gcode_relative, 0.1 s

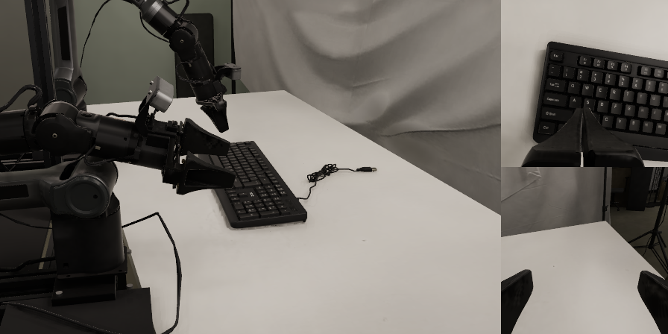R 177 -337 192, 95 -20 -25, -23 -97 -8, 100. L 331 197 83, 37 -3 -93, 0 -100 4, 0. Camera -41 -1103 475, 30 89 -34, 95 -32 0

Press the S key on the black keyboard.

T2 G91 G1 X0.2 Y-0.9 Z-3.4 A0.2 B0.5 C0.2 S0.0
